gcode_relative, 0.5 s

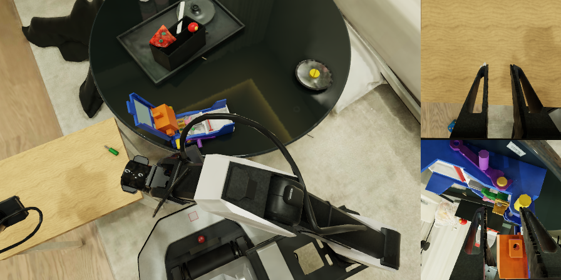R 374 -54 90, 61 -35 -71, 12 93 -36, 28. L 389 357 153, 58 4 -81, 6 -100 0, 21. Camera 157 -33 742, 31 -13 -94, -39 -92 0

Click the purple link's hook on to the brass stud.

T1 G91 G1 X-13.0 Y-27.7 Z-15.4 A13.9 B1.8 C-3.3 S21.7
T2 G91 G1 X0.0 Y0.0 Z0.0 A0.0 B0.0 C0.0 S22.2
